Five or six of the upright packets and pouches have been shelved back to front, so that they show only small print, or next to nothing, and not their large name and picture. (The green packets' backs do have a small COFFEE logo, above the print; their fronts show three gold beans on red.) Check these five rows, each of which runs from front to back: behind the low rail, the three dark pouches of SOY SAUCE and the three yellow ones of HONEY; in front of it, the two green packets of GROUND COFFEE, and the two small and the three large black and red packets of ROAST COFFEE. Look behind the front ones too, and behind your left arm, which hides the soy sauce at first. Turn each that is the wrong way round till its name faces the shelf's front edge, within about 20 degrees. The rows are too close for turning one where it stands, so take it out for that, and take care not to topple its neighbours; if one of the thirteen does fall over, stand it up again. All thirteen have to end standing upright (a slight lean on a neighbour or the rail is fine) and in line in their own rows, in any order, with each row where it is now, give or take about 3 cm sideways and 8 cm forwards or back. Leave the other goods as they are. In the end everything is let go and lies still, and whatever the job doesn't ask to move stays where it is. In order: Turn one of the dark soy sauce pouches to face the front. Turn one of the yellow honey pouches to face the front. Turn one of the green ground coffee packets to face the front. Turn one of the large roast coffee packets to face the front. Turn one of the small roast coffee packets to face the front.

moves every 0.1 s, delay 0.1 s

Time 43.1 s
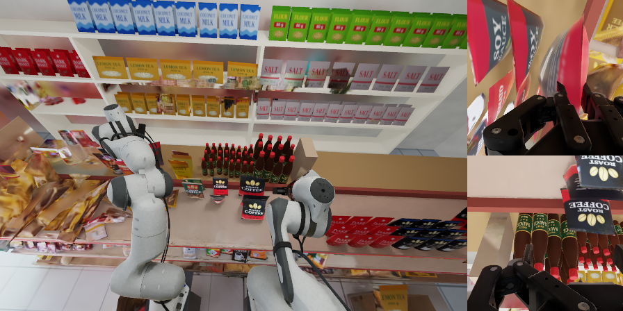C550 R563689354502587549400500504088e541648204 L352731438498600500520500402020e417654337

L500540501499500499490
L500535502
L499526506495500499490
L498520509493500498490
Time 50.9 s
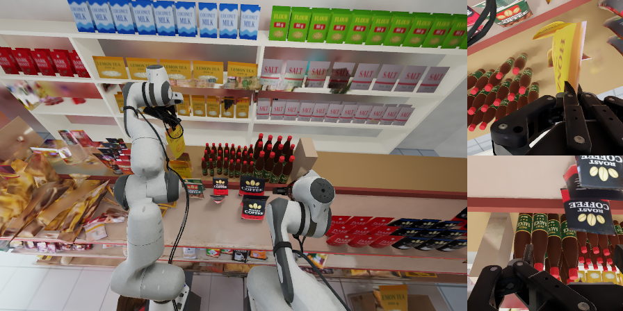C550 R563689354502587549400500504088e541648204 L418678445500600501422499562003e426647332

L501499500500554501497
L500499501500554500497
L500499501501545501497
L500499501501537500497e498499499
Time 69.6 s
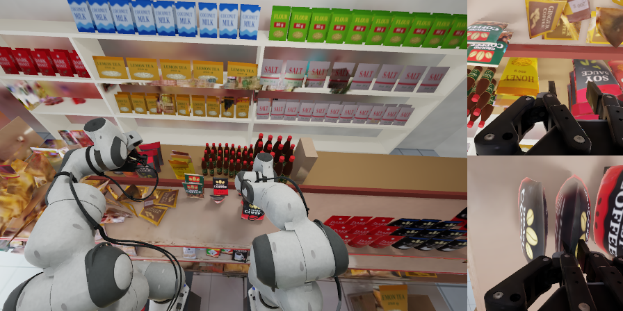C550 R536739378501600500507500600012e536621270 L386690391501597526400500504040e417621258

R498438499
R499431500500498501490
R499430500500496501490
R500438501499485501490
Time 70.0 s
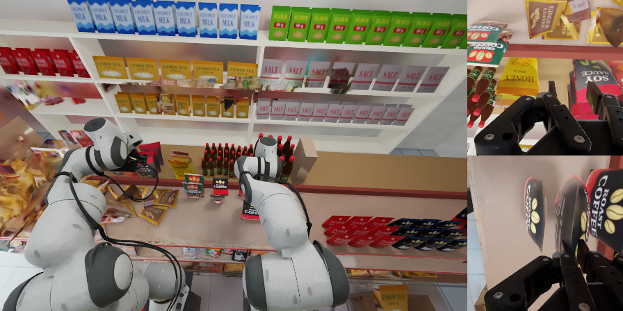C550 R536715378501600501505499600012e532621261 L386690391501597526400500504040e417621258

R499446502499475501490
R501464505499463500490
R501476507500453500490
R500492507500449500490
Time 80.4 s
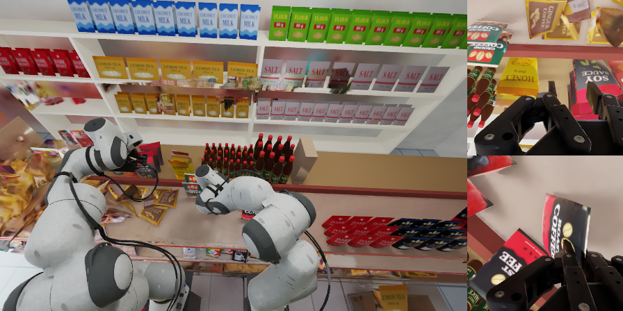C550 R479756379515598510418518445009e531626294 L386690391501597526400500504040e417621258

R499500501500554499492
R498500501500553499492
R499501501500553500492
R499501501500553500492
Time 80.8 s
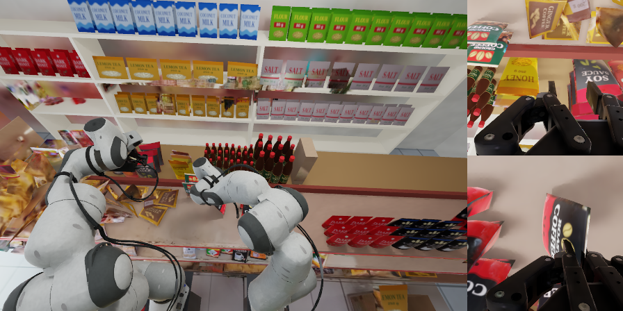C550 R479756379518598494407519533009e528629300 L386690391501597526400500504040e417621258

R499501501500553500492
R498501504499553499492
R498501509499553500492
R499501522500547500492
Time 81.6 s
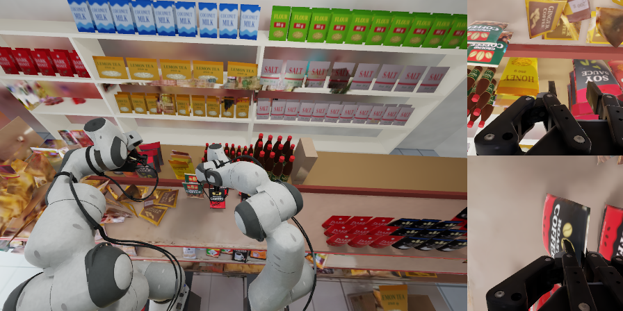C550 R479756391499598481504519598009e527634308 L386690391501597526400500504040e417621258

R499500504
R500501500
hold
R502501501
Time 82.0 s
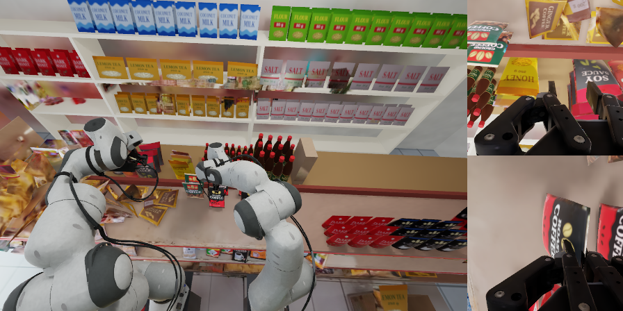C550 R479756391499598481506519598009e527635309 L386690391501597526400500504040e417621258

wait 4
R500501503
R500501506
R500504511
R500508513499500501492
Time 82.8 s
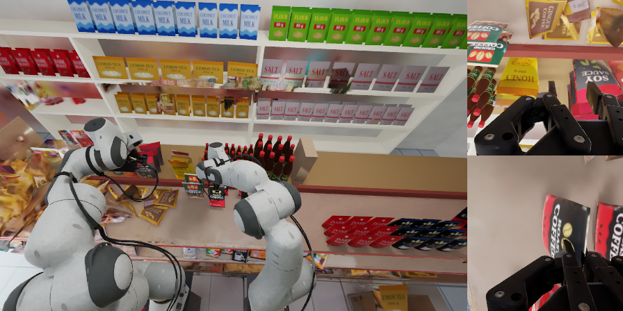C550 R479757393499598481506519598009e526636311 L386690391501597526400500504040e417621258

R500512511
R500513509
R499509504
R499506502
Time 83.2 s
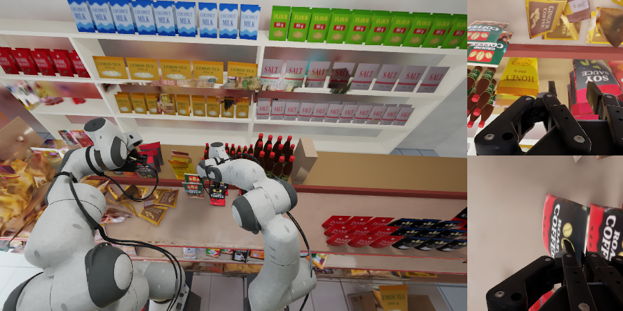C550 R479762397499598480506520598009e526639315 L386690391501597526400500504040e417621258

R500502500500500501517
R499502501500500501517
R499502501500500501517
R500501500500500500509
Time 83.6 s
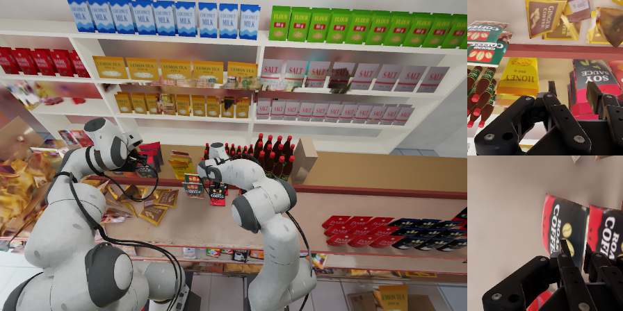C550 R479762397498598480506520598021e525639315 L386690391501597526400500504040e417621258

hold
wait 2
R500493501
R500487502
R501472504
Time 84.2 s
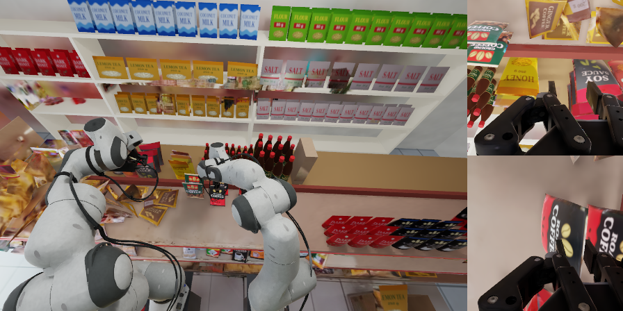C550 R479760398498598481506519598026e526639314 L386690391501597526400500504040e417621258

R503463506500499500500
R513459499502493500514
R522463491504487500514
R538470477508479499512
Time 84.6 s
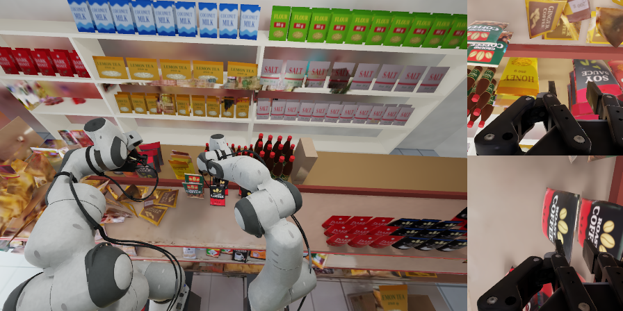C550 R482746399499598483499517598032e529634308 L386690391501597526400500504040e417621258

R547473469510472499500
R556470462511468498500
R557465462512467498500
R557457462512467498500
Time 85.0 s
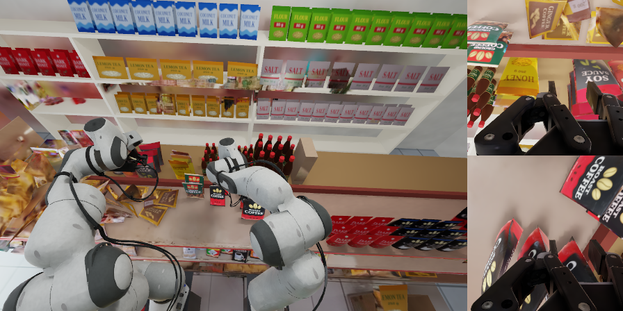C550 R504730385506600500452503588040e540623279 L386690391501597526400500504040e417621258

R557455461511467498500
R557454461510467497500
R557456462510467496500
R556462461510467495500
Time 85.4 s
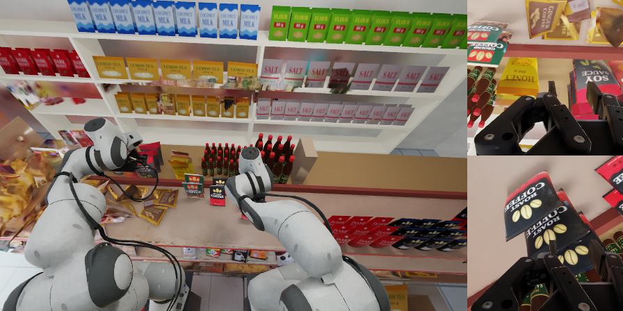C550 R527711369506598520416494554040e553626243 L386690391501597526400500504040e417621258

R556467461509467494500
R549476466507471494500
R542481472505475495500
R527489483503484497500
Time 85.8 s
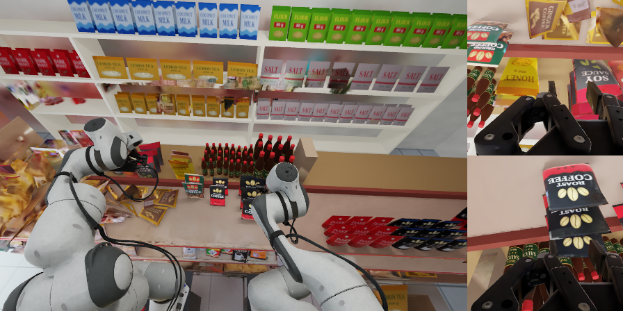C550 R548699355503594533401499512040e564640216 L386690391501597526400500504040e417621258

R516494489502491498500
R505499496501496498500
R501501499
hold
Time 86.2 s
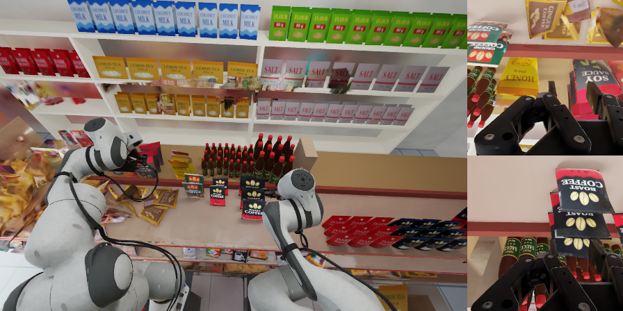C550 R552697352501594535400500504040e568646210 L386690391501597526400500504040e417621258

hold
hold
hold
hold
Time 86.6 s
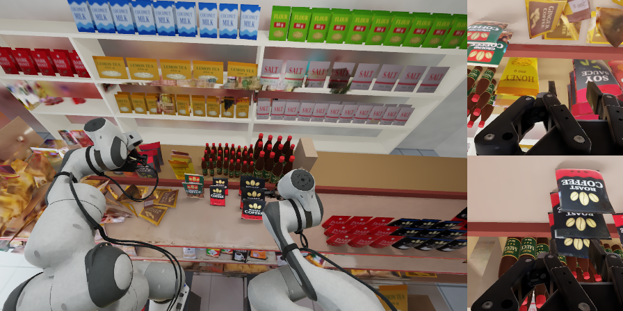C550 R552697352501594535400500504040e568646210 L386690391501597526400500504040e417621258

hold
hold
hold
hold
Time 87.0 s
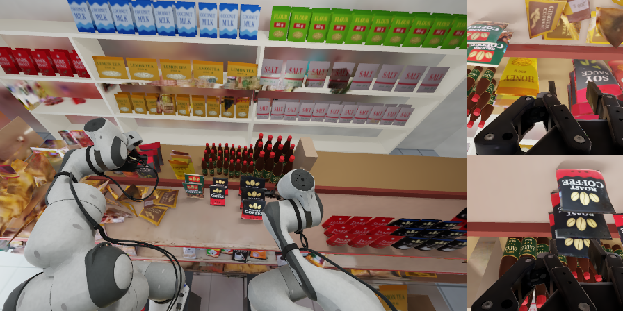C550 R552697352502594535400500504040e568646210 L386690391501597526400500504040e417621258

hold
hold
hold
hold
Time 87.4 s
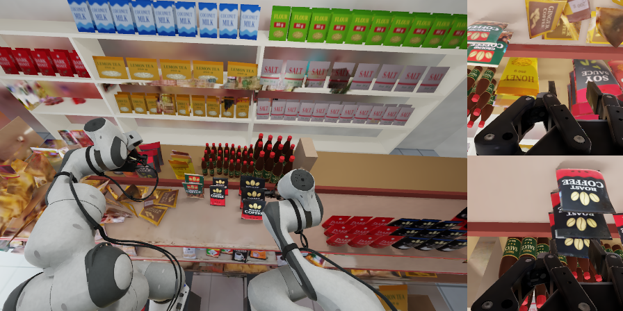C550 R552697352502594535400500504040e568646210 L386690391501597526400500504040e417621258

done
